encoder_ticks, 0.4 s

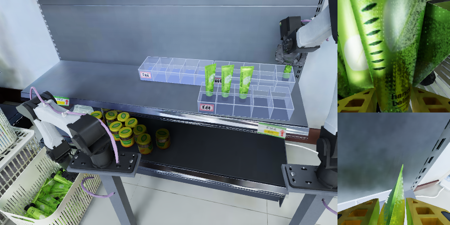R joints 8 110 64 5 24 19, 498 -307 542, 74 -31 -59, -38 -93 1, 22. L joints 63 183 90 3 9 3, 178 595 74, 15 -7 -99, 85 -50 16, 30. Camera -416 1 1016, 75 17 -64, 16 -98 -8
2139,3295,2779,2102,2323,2260,22,2762,4126,3075,2080,2155,2084,30

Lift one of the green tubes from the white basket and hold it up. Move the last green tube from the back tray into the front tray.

2144,3277,2809,2047,2323,2269,0,2762,4086,3041,2074,2150,2083,0
